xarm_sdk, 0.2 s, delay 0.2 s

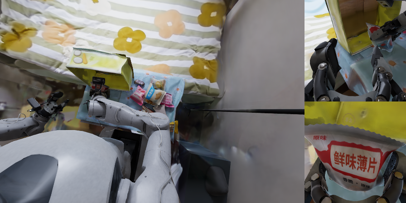R 331 185 61, 49 46 -74, 18 -89 -43, 105. L 239 350 147, 84 -54 1, -54 -84 0, 55. Camera 215 -202 868, 14 3 -99, 19 -98 0
right.set_servo_cartesian([331.4, 185.5, 61.1, -150.1, -31.0, -5.1])
right.set_gripper_position(742)
left.set_servo_cartesian([239.0, 350.2, 147.3, 22.9, -89.3, 124.7])
left.set_gripper_position(387)

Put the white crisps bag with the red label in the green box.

right.set_servo_cartesian([403.4, 215.7, 62.0, -150.1, -30.9, -5.5])
right.set_gripper_position(719)
left.set_servo_cartesian([239.0, 350.2, 147.3, 22.1, -89.2, 125.6])
left.set_gripper_position(389)
